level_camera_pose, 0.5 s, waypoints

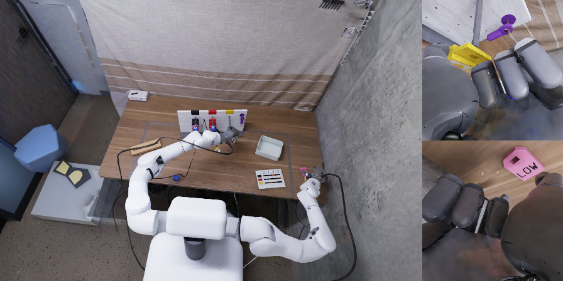R 642 1336 624, -11 86 49, -98 0 -22, 51, tips -27 -133 239, -24 -190 239, -4 -138 138, 19 -142 130, 32 -145 124. L 141 1228 841, -3 50 87, 100 0 4, 42, tips -52 142 230, -50 193 231, -18 138 131, 4 142 127, 23 144 123. Camera 1394, 1 84 54, 100 -2 0
R661834406489586549402500478051t500500500i500500500m500500500r500500500l500500500 L535807460497550587600500504042t500500500i500500500m500500500r500500500l500500500

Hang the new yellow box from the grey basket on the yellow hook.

R661834406489586549402500478054 L535807465496549587600500504000
